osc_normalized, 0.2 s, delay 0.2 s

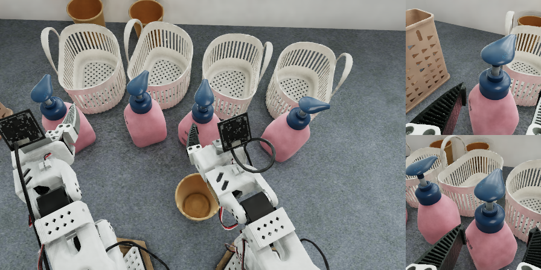R 193 -20 151, 84 43 -35, 45 -89 -1, 59. L 188 223 151, 81 49 -32, 51 -86 -3, 58. Camera -13 4 553, 43 -5 -90, 2 -100 6

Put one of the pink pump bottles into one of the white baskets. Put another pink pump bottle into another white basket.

[0.081, 0.004, -0.059, -0.024, 0.044, -0.040, -0.02, 0.081, 0.003, -0.054, -0.038, 0.036, -0.033, -0.01]
